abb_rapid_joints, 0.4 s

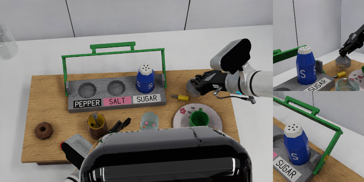R joints 30 74 -137 -85 70 23 -5, 451 -168 174, 52 44 -73, 65 -76 1, 15. L joints 3 -102 149 91 123 -16 -140, 310 13 181, 70 -65 -30, -68 -73 0, 60. Camera -26 35 971, 50 -4 -87, -7 -100 0
T_ROB_R: MoveAbsJ [29.8,74.0,-136.6,-84.7,69.8,22.9,-4.9], vmax, fine, tool0;
T_ROB_R: g_MoveTo 15.2;
T_ROB_L: MoveAbsJ [3.4,-102.2,149.2,90.6,122.8,-15.5,-140.2], vmax, fine, tool0;
T_ROB_L: g_MoveTo 60.1;

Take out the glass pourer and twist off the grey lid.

T_ROB_R: MoveAbsJ [28.8,77.8,-138.5,-78.2,72.9,17.8,-9.9], vmax, fine, tool0;
T_ROB_R: g_MoveTo 0.0;
T_ROB_L: MoveAbsJ [7.1,-99.6,146.3,97.4,122.0,-10.6,-138.1], vmax, fine, tool0;
T_ROB_L: g_MoveTo 60.8;
